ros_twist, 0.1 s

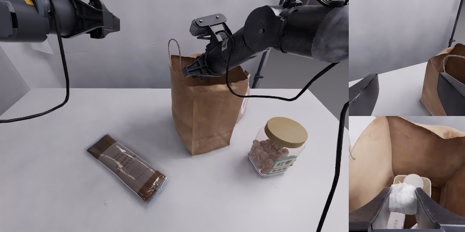R 436 -53 255, 64 38 -66, 51 -86 0, 25. L 373 157 394, 87 -34 -35, -36 -93 1, 61. Camera 10 0 479, 74 3 -67, 3 -100 -2

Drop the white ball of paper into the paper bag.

right_twist: {linear: {x: 0.000, y: 0.000, z: 0.000}, angular: {x: 0.00, y: 0.00, z: 0.00}}
right_gripper: {position: 0.018}
left_twist: {linear: {x: 0.000, y: 0.000, z: 0.000}, angular: {x: 0.00, y: 0.00, z: 0.00}}
left_gripper: {position: 0.062}
